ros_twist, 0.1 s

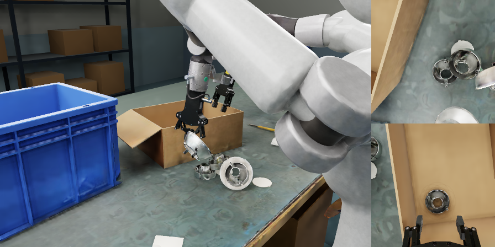R 596 -179 150, 9 33 -94, 97 -25 1, 56. L 454 83 140, 6 14 -99, -95 -29 -10, 5. Camera -195 628 479, 73 -60 -33, -63 -77 0

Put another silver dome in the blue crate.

right_twist: {linear: {x: 0.000, y: 0.000, z: 0.000}, angular: {x: 0.00, y: 0.00, z: 0.00}}
right_gripper: {position: 0.056}
left_twist: {linear: {x: 0.047, y: 0.098, z: 0.237}, angular: {x: -0.17, y: -0.21, z: 0.14}}
left_gripper: {position: 0.000}
